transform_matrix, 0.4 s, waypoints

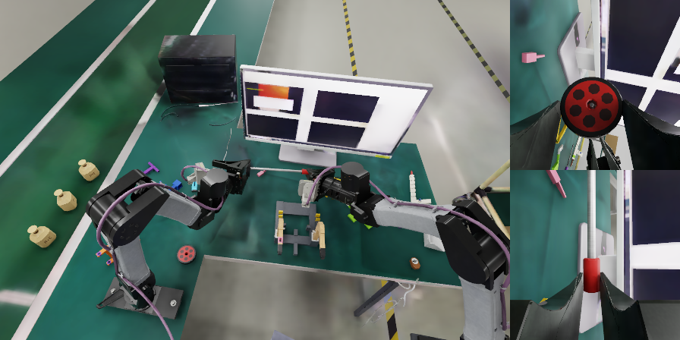R 441 5 116, 49 81 -31, 51 2 86, 16. L 414 214 126, 96 -12 -26, 25 -3 97, 59. Camera -141 80 869, 60 11 -79, 18 -98 0
right matrix: -0.703 0.512 0.495 0.441 0.583 0.015 0.812 0.005 0.408 0.859 -0.309 0.116; gripper: 0.016
left matrix: 0.125 0.253 0.959 0.414 0.992 -0.034 -0.120 0.214 0.002 0.967 -0.256 0.126; gripper: 0.059

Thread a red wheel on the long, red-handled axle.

right matrix: -0.704 0.512 0.492 0.441 0.580 0.016 0.814 0.006 0.409 0.859 -0.308 0.116; gripper: 0.000
left matrix: 0.116 0.254 0.960 0.413 0.993 -0.024 -0.114 0.212 -0.006 0.967 -0.255 0.127; gripper: 0.018
